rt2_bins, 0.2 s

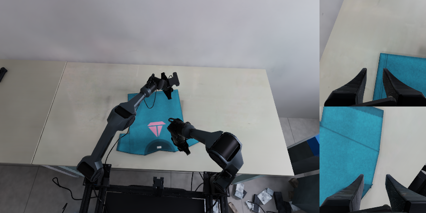R 169 -117 50, -9 -19 -98, -82 -54 18, 38. L 536 -50 55, 44 -39 -81, -89 -32 -33, 31. Camera -127 -18 1044, 47 3 -88, 7 -100 1

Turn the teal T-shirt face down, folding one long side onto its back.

0 128 128 126 128 128 128 158 128 127 125 128 128 128 177
